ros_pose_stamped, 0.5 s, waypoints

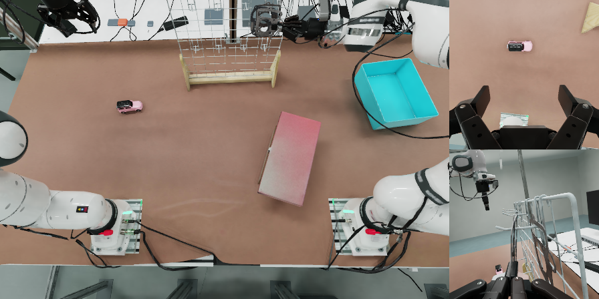R 651 -153 390, 18 98 -2, 97 -18 -18, 3. L 564 509 465, -2 2 -100, 12 -99 -2, 89. Camera -60 15 1033, 33 3 -94, -1 -100 -4
right_pose: {position: {x: 0.6509, y: -0.1531, z: 0.3896}, orientation: {x: -0.588, y: -0.407, z: -0.493, w: 0.495}}
right_gripper: {position: 0.0025}
left_pose: {position: {x: 0.5638, y: 0.5088, z: 0.4655}, orientation: {x: -0.998, y: -0.062, z: 0.012, w: 0.011}}
left_gripper: {position: 0.0886}

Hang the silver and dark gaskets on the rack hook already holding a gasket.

right_pose: {position: {x: 0.6515, y: -0.1543, z: 0.3896}, orientation: {x: -0.589, y: -0.406, z: -0.494, w: 0.495}}
right_gripper: {position: 0.0243}
